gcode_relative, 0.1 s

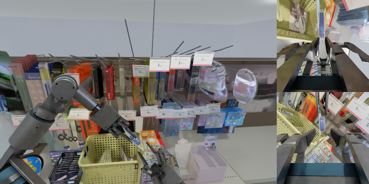R 513 -37 292, 91 42 -6, 36 -69 62, 49. L 531 22 343, 21 -59 -78, 35 -69 63, 18. Base. Camera 39 0 745, 94 -1 -34, -1 -100 2

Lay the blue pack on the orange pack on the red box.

T1 G91 G1 X4.9 Y2.8 Z-1.9 A0.2 B-0.2 C0.3 S50.5
T2 G91 G1 X0.0 Y0.0 Z0.0 A0.0 B0.0 C0.0 S0.0
